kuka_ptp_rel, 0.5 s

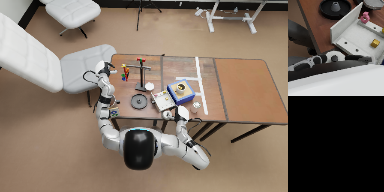R joints 41 -64 13 -43 7 35 -22, 268 -184 51, 35 69 -64, 90 -43 3, 35, tips -20 110 171, -21 157 175, -20 111 95, -39 113 88, -57 125 83. L joints -44 32 -14 12 30 62 -33, 495 195 228, 47 -61 -64, 81 58 5, 23, tips 5 117 169, 5 152 171, 13 112 98, 34 115 95, 53 125 92. Camera -173 -20 1067, 49 1 -87, 4 -100 0

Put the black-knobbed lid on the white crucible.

R: PTP_REL {A1 -2.50, A2 2.53, A3 4.81, A4 3.32, A5 -2.87, A6 -1.16, A7 -1.02}
R: GRIP(33.8)
L: GRIP(25.5)
